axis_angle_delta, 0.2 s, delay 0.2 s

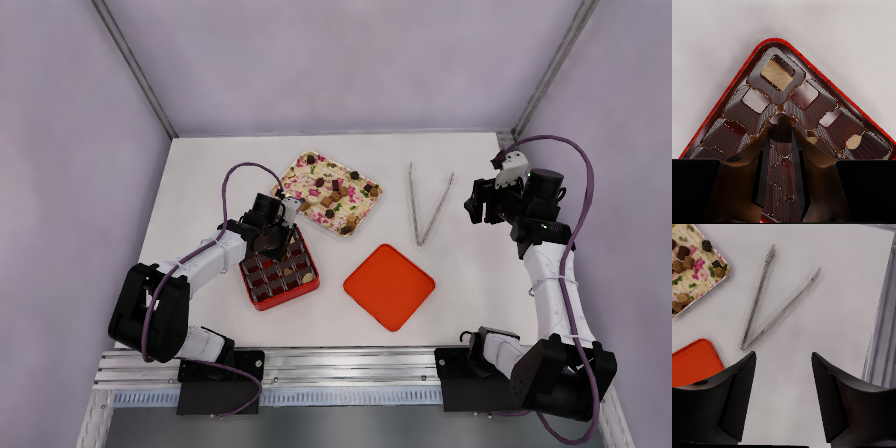R 330 -314 219, 83 23 -51, 26 -97 0, 61. L 287 177 66, 45 -24 -86, -47 -88 0, 24. Camera -158 17 966, 50 1 -87, -1 -100 -2

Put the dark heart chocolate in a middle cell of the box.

right position: 0.0 0.0 0.0; rotation: -0.46 -0.86 0.23 0.1; gripper: 6.0
left position: -0.3 0.2 -0.6; rotation: 0.26 0.93 0.26 1.7; gripper: 1.4
